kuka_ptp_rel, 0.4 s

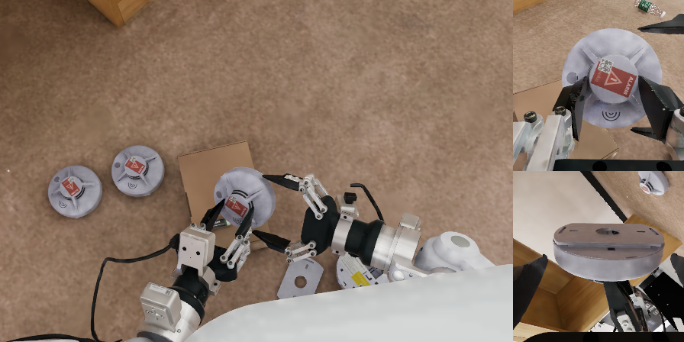R joints -70 59 0 86 145 -36 2, 350 -4 220, 50 85 -18, -67 25 -70, 97. L joints 20 -41 85 -109 -51 -32 -47, 344 29 231, 75 -52 -41, -49 -85 18, 46. Camera 102 37 1192, 30 -5 -95, -16 -99 0

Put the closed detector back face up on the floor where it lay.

R: PTP_REL {A1 -0.86, A2 -6.52, A3 -3.20, A4 1.83, A5 2.48, A6 -0.04, A7 -5.20}
R: GRIP(98.2)
L: PTP_REL {A1 -0.28, A2 -0.15, A3 -3.04, A4 -0.88, A5 -2.27, A6 6.55, A7 1.55}
L: GRIP(0.7)
